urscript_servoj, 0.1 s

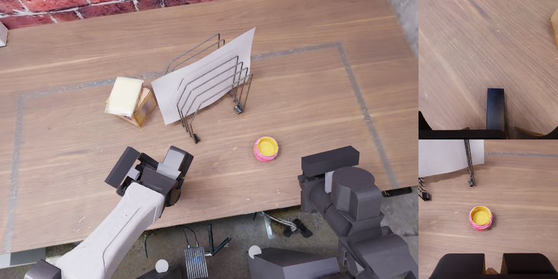R joints 2 50 41 -34 -1 -1, 247 -237 139, 73 5 -69, 7 -100 0, 0. L joints -33 108 67 -43 -40 -83, 328 125 19, 41 50 -76, 78 -62 2, 62. Camera 166 -21 773, 33 -4 -94, -17 -99 -2
servoj([0.0389, 0.8647, 0.7089, -0.6012, -0.0158, -0.0180]) # right
rq_move(255) # right
servoj([-0.5821, 1.8885, 1.1653, -0.7543, -0.6992, -1.4481]) # left
rq_move(43) # left

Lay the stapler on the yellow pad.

servoj([-0.5820, 1.8852, 1.1468, -0.7475, -0.6896, -1.4165]) # left
rq_move(196) # left
